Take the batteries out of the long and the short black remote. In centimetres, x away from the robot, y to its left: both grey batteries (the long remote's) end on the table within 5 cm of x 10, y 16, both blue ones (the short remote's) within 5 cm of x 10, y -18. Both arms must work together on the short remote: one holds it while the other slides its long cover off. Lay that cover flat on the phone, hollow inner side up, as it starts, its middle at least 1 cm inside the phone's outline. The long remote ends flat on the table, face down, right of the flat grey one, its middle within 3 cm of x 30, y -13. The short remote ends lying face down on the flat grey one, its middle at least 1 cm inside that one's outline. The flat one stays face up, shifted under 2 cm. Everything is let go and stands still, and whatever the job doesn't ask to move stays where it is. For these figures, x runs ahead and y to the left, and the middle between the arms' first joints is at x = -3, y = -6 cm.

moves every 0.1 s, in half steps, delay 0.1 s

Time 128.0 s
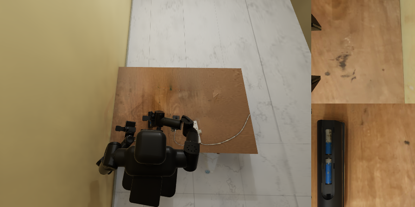C572 R489869313479598499498500600104e560771280 L427860286471596503510500599069e407783213

hold
R484514500500498498500
R470524501
R468520500
R476518501
R482518502
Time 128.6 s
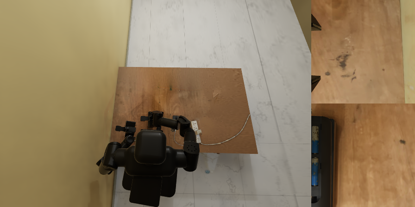C572 R484873314480598499497500600104e554772280 L427860286471596503510500599069e407783213

R482514500
R486512500500498500500
R488508499
R494510499
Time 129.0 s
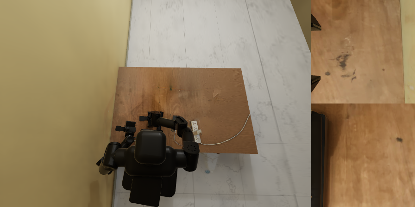C572 R481876314480598499497500600104e550773280 L427860286471596503510500599069e407783213

R494514499
R498514498
R500514498
R500508500
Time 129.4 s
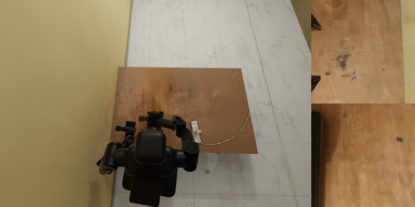C572 R480878314479598499496500600105e548773279 L427860286471596503510500599069e407783213

R502504500
hold
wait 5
R504498498
R504492498
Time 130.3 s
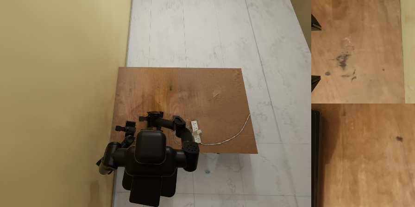C572 R480878314479598499496500600105e547773279 L427860286471596503510500599069e407783213

R504490500
R502492502
R502494502500500500487
R502496502500500500487
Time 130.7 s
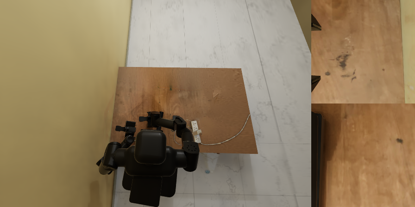C572 R480877313480598499496500600103e548773279 L427860286471596503510500599069e407783213

R500498502500500500490
hold
hold
hold
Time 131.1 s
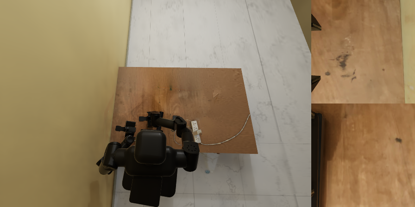C572 R480877314479598500496500600096e549773280 L427860286471596503510500599069e407783213

hold
R504502500500500500488
R504502500500500500488
R502502500500500500489
R504502498500502500491
R504502498500502500491
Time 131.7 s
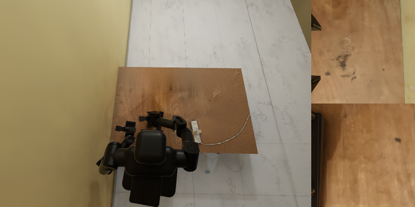C572 R480876314479598500496499600094e549773280 L427860286471596503510500599069e407783213

R504504498500500500491
R504504498
R504504498
R504504498
R504504498
R504504498
R504504498
R504504498
R504504498
R504500498
R504498498
R504496498
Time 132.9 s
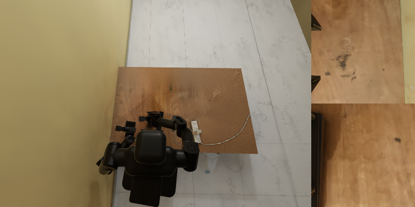C572 R480876314479598500496499600093e549773280 L427860286471596503510500599069e407783213

R502494500
R500492502
R500492502
R500492502
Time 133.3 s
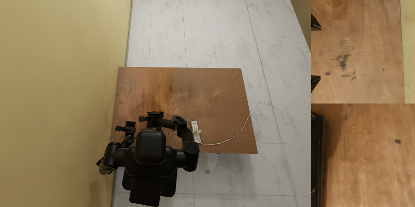C572 R480875313479598500496499600092e550773280 L427860286471596503510500599069e407783213

R502492502
R502494502
R502496502
hold
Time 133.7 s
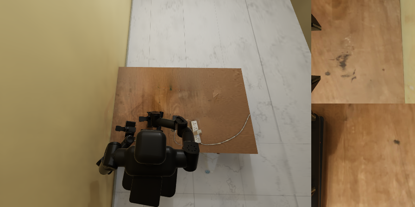C572 R480874313479598500495499600091e550772280 L427860286471596503510500599069e407783213

hold
hold
R502498502498502500514
hold
R500498502500500500509
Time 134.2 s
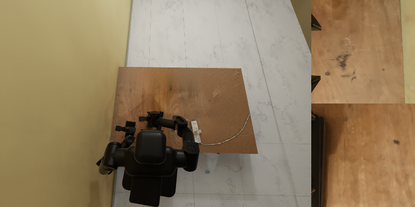C572 R481874313479598499496500600100e551772280 L427860286471596503510500599069e407783213

hold
R500476502500502500500
R500452502
R497456506500516502493
